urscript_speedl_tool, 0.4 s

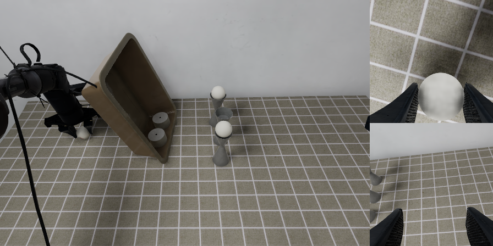R 312 262 237, -2 57 82, 99 10 -4, 57. L -325 509 458, -4 99 13, 96 1 27, 39. Camera 535, -2 72 69, 100 3 0

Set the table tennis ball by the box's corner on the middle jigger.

speedl(in_tool([-0.005, -0.002, 0.000, 0.01, -0.01, 0.00]), a=5) # right
rq_move(108) # right
speedl(in_tool([0.001, 0.000, -0.008, 0.00, 0.00, 0.00]), a=5) # left
rq_move(164) # left
